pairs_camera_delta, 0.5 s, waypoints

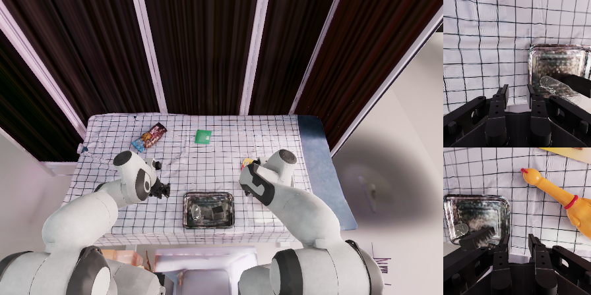R 133 205 1150, -29 53 79, 95 12 27, 28. L -258 210 1136, 24 54 81, 97 -16 -18, 28. Camera 1237, 3 -55 -84

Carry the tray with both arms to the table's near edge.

R: position x=+7 y=+0 z=+1 rotation rx=-0.6 ry=+0.4 rz=+0.1 | L: position x=+0 y=+0 z=-1 rotation rx=+0.5 ry=-0.4 rz=+0.0 grip=+1
